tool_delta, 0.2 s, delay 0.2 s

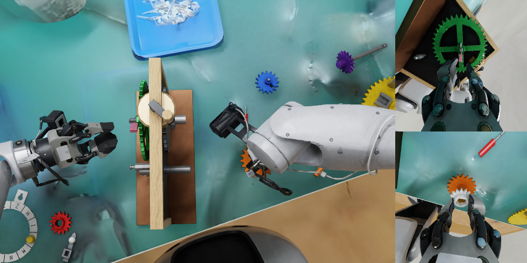R 141 884 104, 0 100 -1, 70 1 71, 32. L -175 796 143, 91 22 34, -9 -72 69, 17. Camera 946, 0 98 18, 100 0 0

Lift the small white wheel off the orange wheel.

R500516476499501498468 L500500500500500500499
